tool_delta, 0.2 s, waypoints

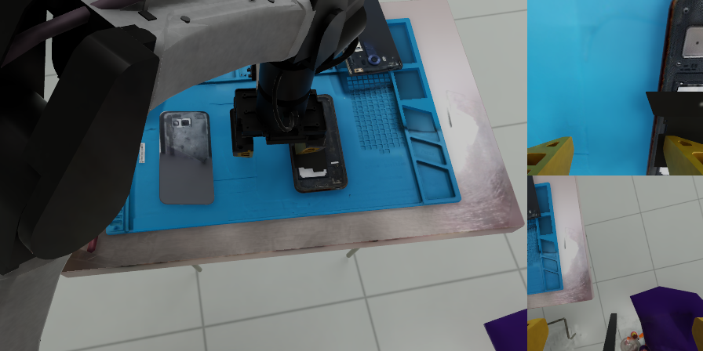R 423 250 220, 1 88 47, 100 1 -3, 94. L 18 543 279, -6 100 -5, 99 6 9, 58. Camera 570, 1 92 40, 100 -1 0

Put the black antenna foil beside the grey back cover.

R500500500 L504529475493504498499
